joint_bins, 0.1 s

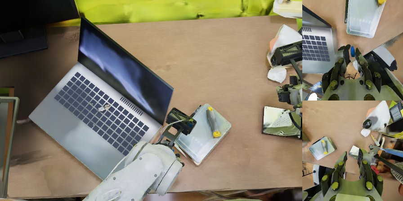R joints -80 -33 85 -106 -35 12 65, 446 -394 199, 50 5 -86, 9 -100 0, 33. L joints 51 -86 -27 -83 62 15 -72, 364 -81 94, 24 -25 -94, -72 -70 1, 13. Camera 189 12 1085, 32 -7 -94, -22 -97 0

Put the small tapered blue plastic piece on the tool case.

128 128 128 128 128 128 128 70 123 119 130 140 126 120 131 0
